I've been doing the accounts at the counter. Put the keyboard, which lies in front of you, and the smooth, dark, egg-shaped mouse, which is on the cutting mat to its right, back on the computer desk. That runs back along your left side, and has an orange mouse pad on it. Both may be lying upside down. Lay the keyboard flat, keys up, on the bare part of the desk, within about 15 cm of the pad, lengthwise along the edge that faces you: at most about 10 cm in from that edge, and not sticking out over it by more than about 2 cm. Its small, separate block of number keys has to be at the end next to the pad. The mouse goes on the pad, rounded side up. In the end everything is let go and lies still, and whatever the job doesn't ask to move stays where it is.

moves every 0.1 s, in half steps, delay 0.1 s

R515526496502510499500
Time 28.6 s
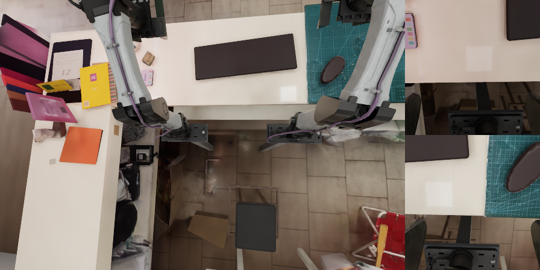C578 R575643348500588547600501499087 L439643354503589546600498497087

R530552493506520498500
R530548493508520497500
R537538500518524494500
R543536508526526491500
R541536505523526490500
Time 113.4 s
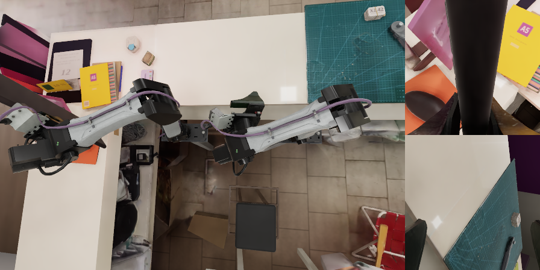C578 R516674303490547588523415548087 L358639284430526567571512570020

L452496419465484531490
L453498417463486530490
L454502412461486529490
L451510397459484528490
L456506411464484525490
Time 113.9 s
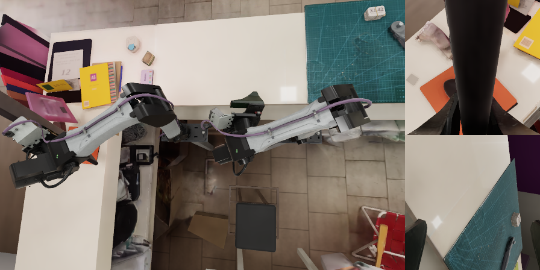C578 R516674303490547588523415548087 L352642271424526559565526572020

L458504414459486525490
L459502411456486528490
L457510395453484527490
L462508406458484524490
L462512406457484522490
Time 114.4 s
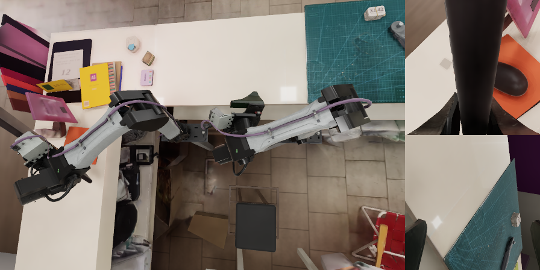C578 R516674303490547588523415547087 L348647257419526553559540571020

L464512405454486522490
L463520393452484523490
L468516404457484519490
L468516404454484519490
L468516404452486519490
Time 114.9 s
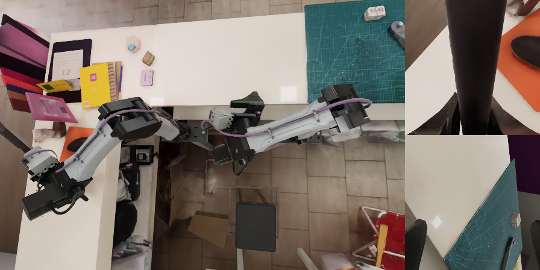C578 R516674303490547588523415547087 L345652246416527547553551567020

L467524392449484518490
L473518403455484516490
L475518399452484516490
L475514399448484517490
L473522390444486519490
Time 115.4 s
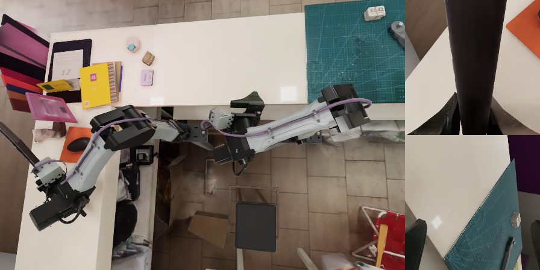C578 R516674303490547588523415547087 L342660234413528541549562561020

L477514402451486514490
L478516400448484514490
L478514397444484515490
L475520386440484517490
L479516398447484512490
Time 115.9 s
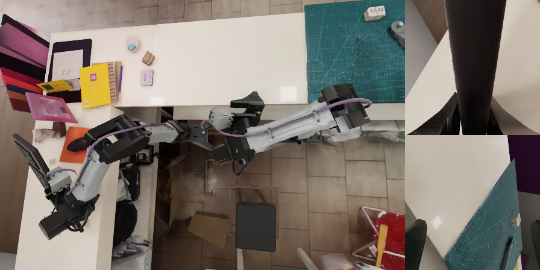C578 R516674303490547588523415547087 L340668222411529536545572552020

L484518395446484511490
L486520394444482509490
L484532385440482510490
L488524400447482509490
L489526398446482508490
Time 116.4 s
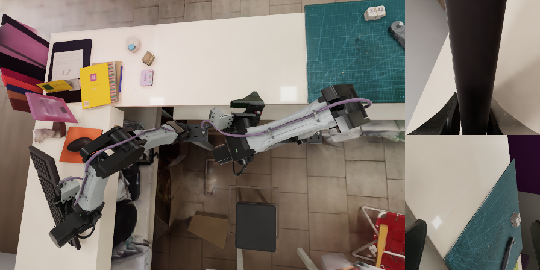C578 R516674303490547588523415547087 L339677210409530529540582540020

L491528394443482507490
L490538383439482505490
L492526399446482505490
L496530398445480503490
L498534400442480503490
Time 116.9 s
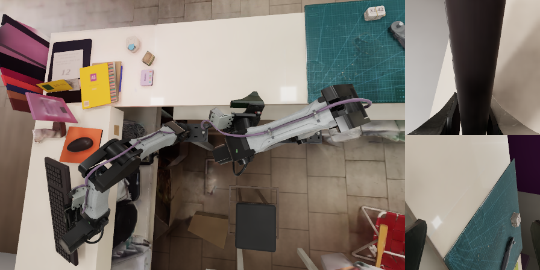C578 R516674303490547588523415547087 L338685199408531523537589526020

L497542392440480503490
L495548399444480502490
L496544414451480501490
L495538426460480500490
L495530436467480499490
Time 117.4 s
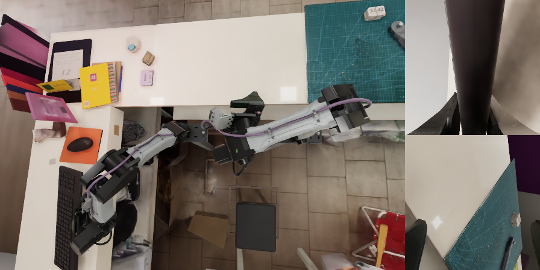C578 R516674303490547588523415547087 L337695191407532517534594510020

L497528442472480499490
L499526448476480498490
L500526453479480496490
L499526456482480496490
L501528457484478495490
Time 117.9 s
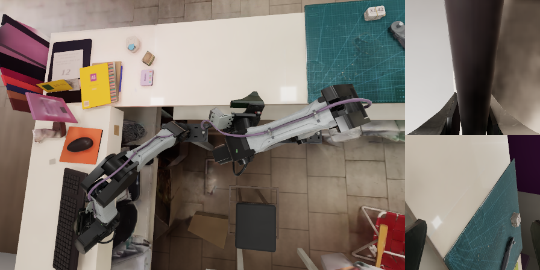C578 R516674303490547588523415547087 L335699189406531515532595504020

L501530457484478495490
L499532458485478494490
L501530462487478492490
L501526462488478494490
L504524462490478493490
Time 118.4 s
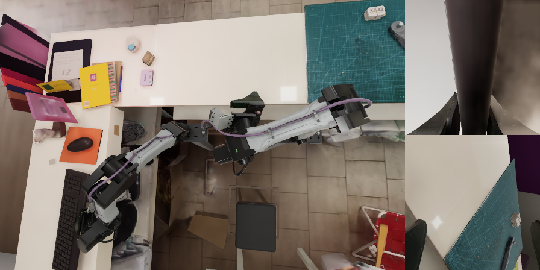C578 R516674303490547588523415547087 L335700188406530515531595502020

L504522462490478493490
L504522465490478493490
L504522465491480492490
L504520465491480492490
L506518468491480492490
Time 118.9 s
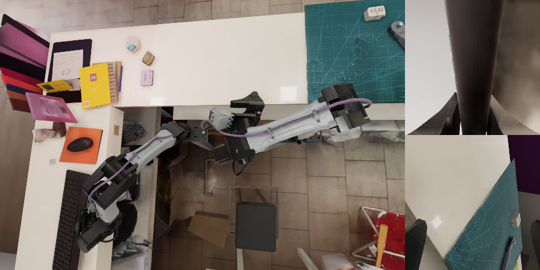C578 R516674303490547588523415547087 L335701187405530513530595501020

L506514471494482492490
L508512474495484494490
L508510481498488494490
L506508485499490496490
L507508492499494496490
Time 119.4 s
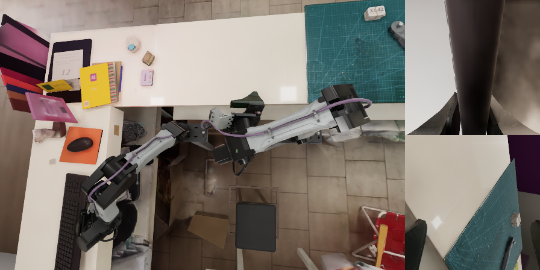C578 R516674303490547588523415547087 L335702184406533506533594500020

L505506496
L504506502
L504506502
L504506502
L504506502
L504504502
L504506502
L504504502
L504504502
L502506503
L504504502
L502504503
L511514502502492499526
L518522501502484499526
L533520501503482500523
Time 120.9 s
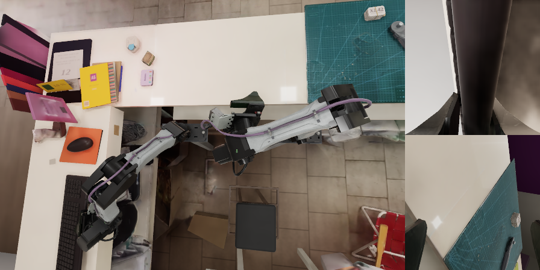C578 R516674303490547588523415547087 L337707184407537501537593503044

L533488498498484507500
L542476496498486507500
L552476493501486504500
L556474491501488504500
L555474494501490504500
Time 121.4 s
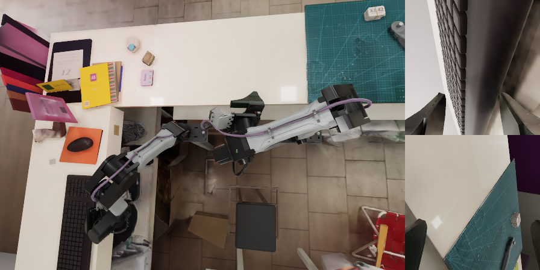C578 R516674303490547588523415547087 L345709184407536493536593505045

L555464497499490506500
L553456501498492504500
L550430503496492505500
L550410503495490506500
L552400503496490505500
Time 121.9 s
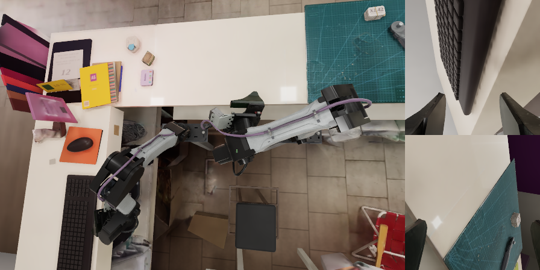C578 R516674303490547588523415547087 L358702182408535484535594507045

L555408507501490504500
L537444510506494501500
L518480514509498498500
L500508517510502497500
L496514518510502497500
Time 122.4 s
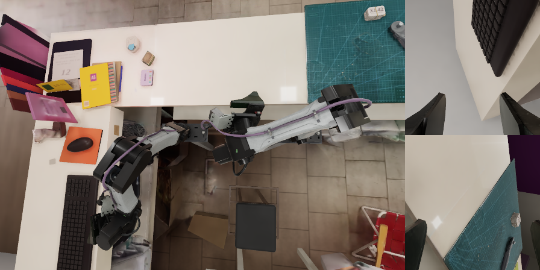C578 R516674303490547588523415547087 L365689180408533478532594506045

L495510516509502498500
L495508516507502500500
L497504512506502501500
L499498508
L496494505
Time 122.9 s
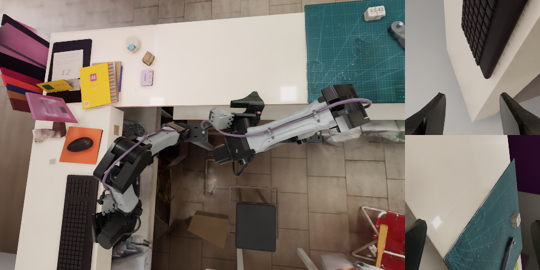C578 R516674303490547588523415547087 L366692181409535479533594510045

L496492505
L496492505
L495492504
L495492504
L495494504
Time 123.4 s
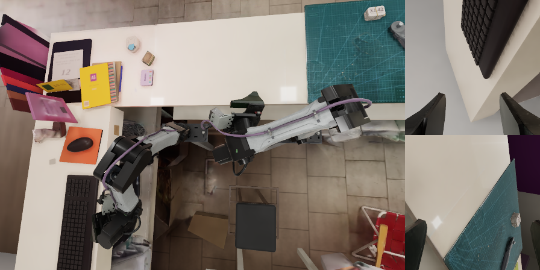C578 R516674303490547588523415547087 L366691182409534478533594510045

L497496502
L497496502
hold
hold
hold
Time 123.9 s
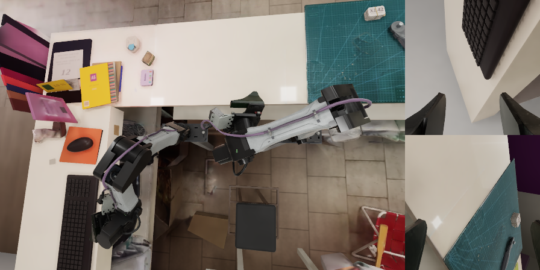C578 R516674303490547588523415547087 L365691182409534479533594510045

hold
hold
hold
hold
hold
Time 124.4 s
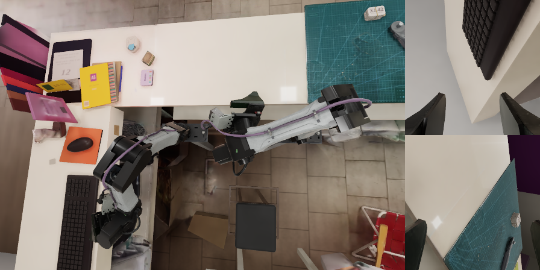C578 R516674303490547588523415547087 L365691182408534479533594510045

hold
hold
hold
hold
hold
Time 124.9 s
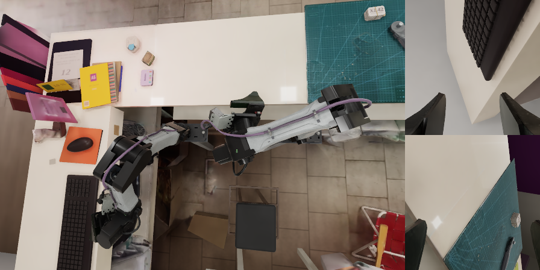C578 R516674303490547588523415547087 L365691182408534479533594510045

done
